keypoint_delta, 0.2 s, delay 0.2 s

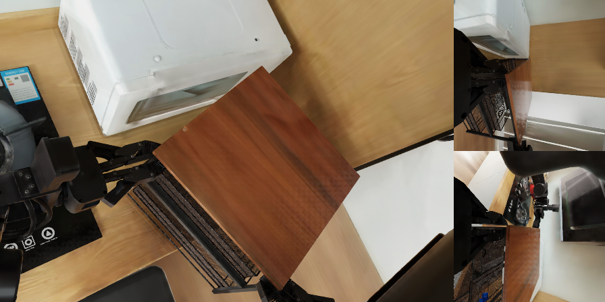R 346 574 13, -73 32 61, 64 2 76, 7. L 156 574 209, 90 12 43, 43 -4 -90, 11. Camera 817, 40 85 35, 90 -43 0

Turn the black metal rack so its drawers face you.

R470497504503495507494495496 L496502530494503512504503491
